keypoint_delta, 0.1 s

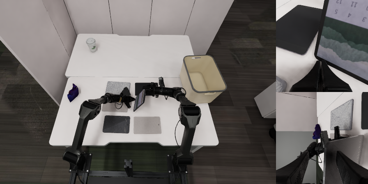R 73 914 609, -90 32 29, 32 95 -5, 50. L -13 1086 625, 78 56 27, 33 -1 -94, 3. Camera 1096, 2 84 54, 100 -2 0

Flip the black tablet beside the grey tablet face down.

R490504507503492504493485502 L504502493502500491500500500
